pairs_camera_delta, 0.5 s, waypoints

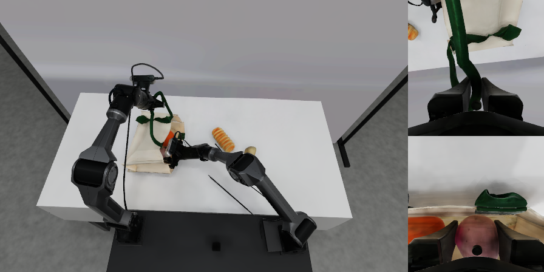R -188 89 1172, -84 9 53, -24 82 -52, 48. L -208 -125 969, 9 1 100, -98 -17 10, 14. Camera 1087, 1 -52 -85

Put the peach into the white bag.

R: position x=+0 y=-1 z=+1 rotation rx=+0.0 ry=+0.1 rz=+0.3 grip=+24 | L: position x=+0 y=+1 z=+1 grip=-14
